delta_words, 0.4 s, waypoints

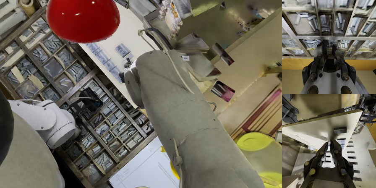R -15 814 216, -17 93 33, -89 0 -46, 7. L -200 1068 91, 5 100 5, 67 0 -74, 11. Camera 952, 0 98 18, 100 0 0

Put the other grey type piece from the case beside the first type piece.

R right 0 close 1 L down 15 tipaway 0 close 1
